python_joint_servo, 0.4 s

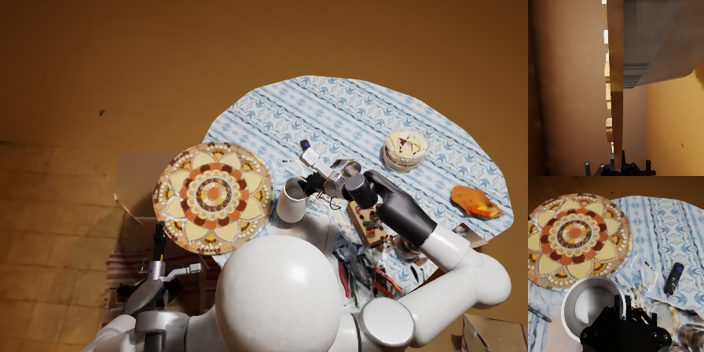R joints 65 63 -75 -110 73 44 3, 464 -123 201, 44 51 -74, 76 -65 1, 8. L joints 6 42 45 -62 32 8 58, 387 376 3, 100 -4 0, 0 0 -100, 6. Camera 12 22 1320, 39 -2 -92, -3 -100 1
right.servo_j([1.132, 1.093, -1.306, -1.921, 1.271, 0.762, 0.053])
right.gripper.move(0.008)
left.servo_j([0.103, 0.740, 0.791, -1.082, 0.567, 0.140, 1.009])
left.gripper.move(0.006)

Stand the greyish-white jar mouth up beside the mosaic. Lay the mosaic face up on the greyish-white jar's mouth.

right.servo_j([1.170, 0.953, -1.236, -1.738, 1.396, 0.871, -0.029])
right.gripper.move(0.000)
left.servo_j([0.198, 0.740, 0.769, -1.162, 0.530, 0.228, 1.054])
left.gripper.move(0.000)
